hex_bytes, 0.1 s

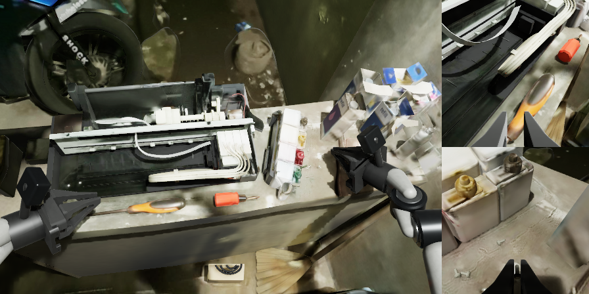R 309 654 337, -52 49 70, 78 -6 63, 4. L -190 584 189, 75 37 55, 63 -17 -76, 11. Camera 713, 6 88 46, 100 -7 0

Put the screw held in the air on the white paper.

82E7B17E98398317BCFFF83982881B7CA80B7F1DE3
